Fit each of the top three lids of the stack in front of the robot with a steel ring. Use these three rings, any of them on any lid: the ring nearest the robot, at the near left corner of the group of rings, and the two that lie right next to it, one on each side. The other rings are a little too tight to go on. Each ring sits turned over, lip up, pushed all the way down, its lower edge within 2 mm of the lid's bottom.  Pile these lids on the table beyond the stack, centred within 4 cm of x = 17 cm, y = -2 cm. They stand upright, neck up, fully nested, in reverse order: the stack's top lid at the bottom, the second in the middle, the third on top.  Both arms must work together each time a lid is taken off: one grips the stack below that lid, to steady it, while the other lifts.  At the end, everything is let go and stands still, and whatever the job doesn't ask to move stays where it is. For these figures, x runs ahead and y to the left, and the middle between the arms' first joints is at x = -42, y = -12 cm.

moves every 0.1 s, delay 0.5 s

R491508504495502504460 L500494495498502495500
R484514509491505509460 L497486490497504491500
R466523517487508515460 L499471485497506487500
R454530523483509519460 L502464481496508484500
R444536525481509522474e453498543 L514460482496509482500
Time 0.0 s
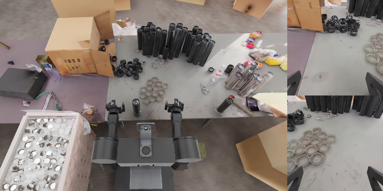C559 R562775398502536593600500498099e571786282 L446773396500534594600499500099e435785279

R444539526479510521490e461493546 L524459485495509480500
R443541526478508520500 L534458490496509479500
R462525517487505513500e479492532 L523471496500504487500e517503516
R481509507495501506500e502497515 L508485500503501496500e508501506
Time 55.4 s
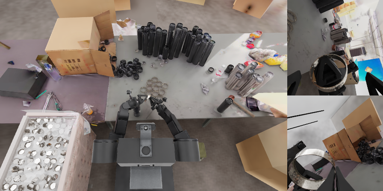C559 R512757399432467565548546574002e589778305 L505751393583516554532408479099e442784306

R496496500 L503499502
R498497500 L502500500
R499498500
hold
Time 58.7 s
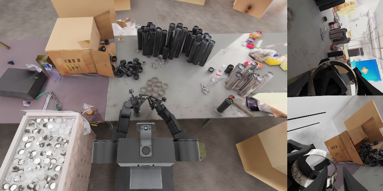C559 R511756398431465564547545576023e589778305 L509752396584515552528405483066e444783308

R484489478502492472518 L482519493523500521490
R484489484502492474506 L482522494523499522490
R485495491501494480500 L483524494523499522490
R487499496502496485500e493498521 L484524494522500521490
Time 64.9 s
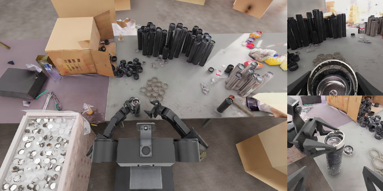C559 R508762379424538553557500582085e604768309 L488771396569499573572510432066e411775298

L499506500
L499506500
R498504501500500501500 L500509501493500505490
R496508502501500503500 L500511502486500508490
R495515503502500503500 L499512500486500509490
R495523503500500503500 L499512498487500508490
R495529503499500504500 L500511497487500508490
R495530505500501505500 L501511496488500508490
R494534505500501505500 L500511495487500508490
R493537504500501505500 L500511496487501508490
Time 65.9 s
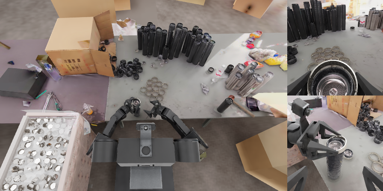C559 R507760380422532554556498583085e604768309 L488772397569512572572506431066e411775300

R493538505500501506500 L500511496488501507490
R493538505501501506500 L500511495488500507490
R493536506500501505500 L500511494490500506490
R492533505499501505500 L500507496493500504490
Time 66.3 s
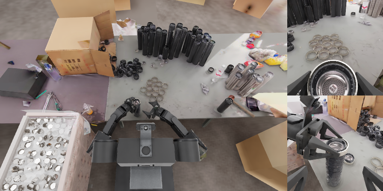C559 R505766381419523555556497583085e602771306 L488775397566532568572501430066e411774303

R492528505500501505500 L500508496496500502490
R492526505500500504500 L500509495499501501490
R493523505500500503500 L500509495505501497490
R494519506500501503500 L499509495509500495490
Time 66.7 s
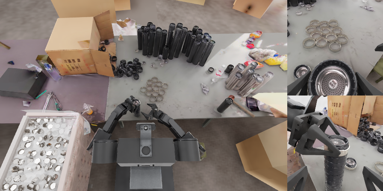C559 R502775383418510556556497583085e599773304 L488777397562548562572497430066e411773307

R496513504 L497510494509499495490
R498509502 L495508497510499494490
R500505502 L494504498506500497490
R500505502 L493505498
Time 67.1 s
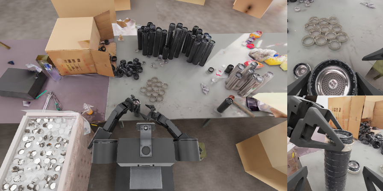C559 R499782384417501556556499583085e594776304 L489777398562549561571496430066e412773308

R500505502 L494505498
R500505502 L495504499
R500503501 L495504498
L496504498
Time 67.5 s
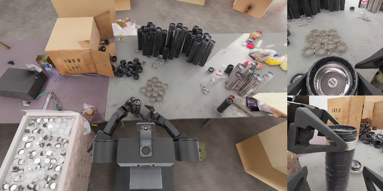C559 R497785385417499556556500583085e592776304 L490778397567533567571500429066e412774303

L497503498
L498503499
L498503499
L498503499
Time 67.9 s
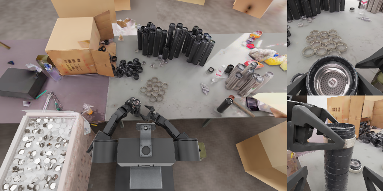C559 R497786385418500557557500582085e592777305 L489778397567533567571500429066e411774303

L498503499
L498503499
L498503499
L498503499
L498503499
L498503499
L498503499500499501514
L498503499500499501510
L499503499500500501509
L501493501
L502489503
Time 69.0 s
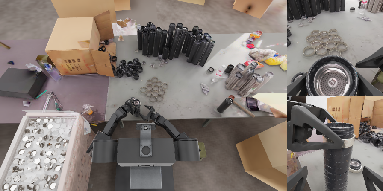C559 R497786385418500557557500582085e592777305 L489779397567533567571500430066e411774302

L502489503
R494500505 L501483502497500503500
R489500509 L500476500493500507500
R482498514 L502468501496501506500
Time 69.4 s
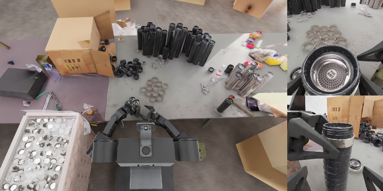C559 R497786385418500557557500582085e592777305 L488783395565536566572499430074e411774301

R479498516 L502471500497501505500
R479500517 L502484499498501503492
R480501517 L504491498500501500492
R486502513 L502498498500501499495
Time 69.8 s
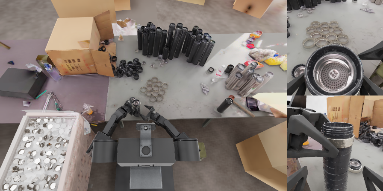C559 R496787386418500557557501582085e591777306 L487782396563543565572499431074e411774303

R491502508 L503498498
R497503504500500498460 L502499498500501499460
R499503502500500499460 L502499498500500500460
R500501501500500499460 L501499499500500500460
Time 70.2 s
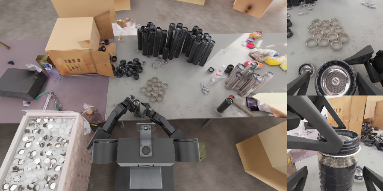C559 R488785392417499556556501583085e584778312 L487774396560551562572500431068e411772308

R500501500500500499460 L502499499500501499460
R500501499500500500460 L501499499500500500460
R500500499500500500460
L501494499
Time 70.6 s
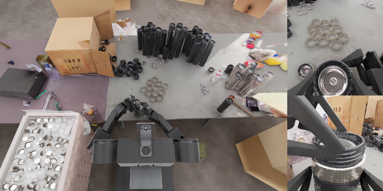C559 R485786395417500556556501583067e581778315 L487773396560550562572500430051e411772308

L501489500
L502479500
L502469501
L498467502503501498490
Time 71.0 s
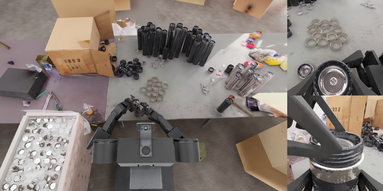C559 R485786395417500556556501583062e581778315 L487773396560551562572500430051e411772309

L493471503503501498490
R501501500500500500527 L474482509
R501501500500500500527 L457488516
R515502492500500500524 L441503524501498502490
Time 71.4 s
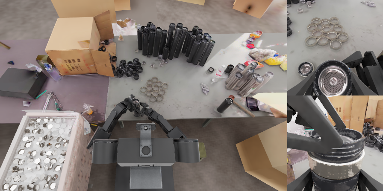C559 R484786395417499556556501583062e581778315 L487771395559553561572499431051e410771310

R530503484500500500506 L437515528
R542507485492506501500 L441538530498496502490
R546511491484512503500 L450551529498497501490
R532504494481515507500 L465566525496497502490
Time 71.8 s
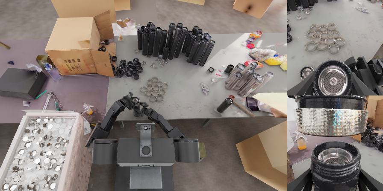C559 R484786395417500556556500583073e581778315 L484761395563550559569498428051e407768312

R522500497478517508500 L474573523495497502490
R519498499478518508460 L488571517495499500490
R511493498479518511460e470514469 L496566516496499500490
R511493498480517511460e468513474 L501550511497499500490e519510512
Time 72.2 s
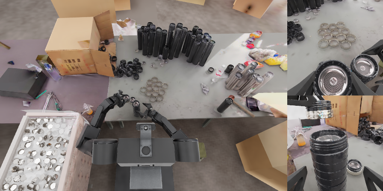C559 R495789392420505560561508579087e586778308 L465767403565547560567502426051e396761309

R514495499481517510471 L502538508497499500490e516508510
R515496499486513507487 L500519506
R513494498490509506500 L497507505
R507496497495505504500 L498500504
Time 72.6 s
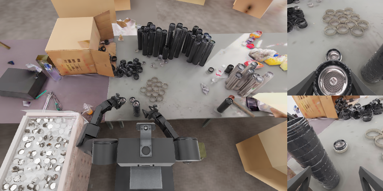C559 R506794392438525574577535553063e584781296 L457792410564549559567502426051e397761311

R502495498499502503500 L498500504
R499496498 L498500504
R499496498 L498501503
R499496498 L499501502
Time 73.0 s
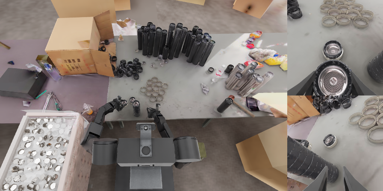C559 R512795392452540578582552524023e575785289 L458804412564550558567500426051e401763314

R499496498
R499498499
hold
hold
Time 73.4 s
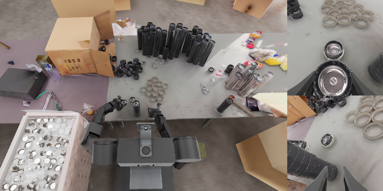C559 R514795392453542578582554520023e573785288 L458804412564550558567501426051e401763315

hold
hold
hold
R502501502497502501500 L502501502
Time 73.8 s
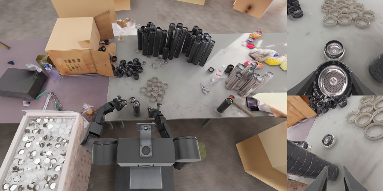C559 R513794392453541578581555520023e573786288 L457804412564551558567500426051e402763315

R505503504494504502500 L504501504501500498490
R508503510492506503500 L507501507502500497490
R510503516490508503500 L508503507502500498490
R513504522489510503500 L510503508502500498490
R514503528489510503500 L512504508501500497490
R515510528487510503500 L513504510502500497490
R516513528486511503500 L513504511502500497490
R515514529486511503500 L513504512502500497490
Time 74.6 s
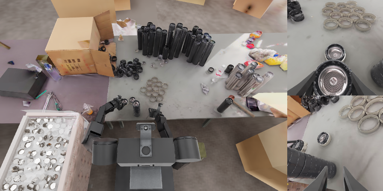C559 R516797392457549576580559507023e570786288 L459804415565547560568501426051e403764317

R513514530486510503500 L513505512503500497490
R513516530485510503500e498489542 L512505511502500496490
R513517529485510503500e500487542 L511507509502500497490
R513518528486509501500 L508508508502500497490
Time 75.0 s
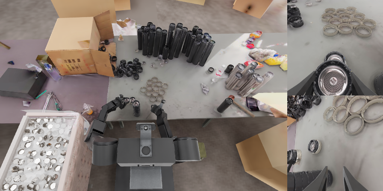C559 R522800401466561572577562484023e564786297 L464804419567542561568501426051e407764320

R512520527485510502500 L508508507502500497490
R504514517490506502500 L504507504
R500512514491505502500 L502507501500499498490
R502515513490507502500e499487526 L501506501501499498490
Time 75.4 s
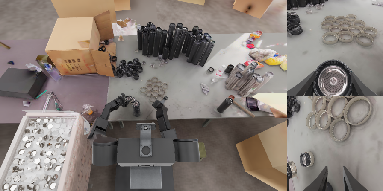C559 R527805410472573562568561459023e560783310 L469805424569535563567501426051e411764325

R502515514490506501500e501486527 L501508500501500499490
R505508515492504499500 L502506500
R504509511493504500500 L501506501
R500510507494504501500 L501506500
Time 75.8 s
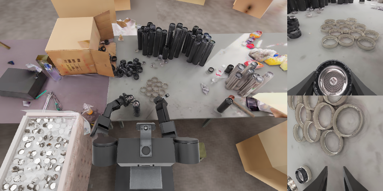C559 R530810418476581553560555442023e558779322 L472806427570530565568501426051e415764329

R498509506494504501500 L501505499
R499506506495503500500 L501504499
R500504508496502500500e503490516 L501503500
R500505507496503500500e504489515 L501502500
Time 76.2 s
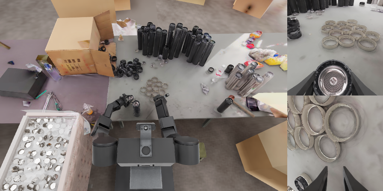C559 R531815422478587545553549431023e557775329 L472808427570527565568501427051e416764330

R505505506496502498500
R505502505
R506500504
R506500503
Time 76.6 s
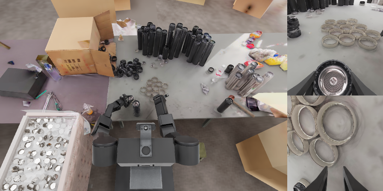C559 R529819423478589540548546425023e555773333 L472810427570528565568501427051e416764331

R506499504
R504499504
R504499503
R503500501
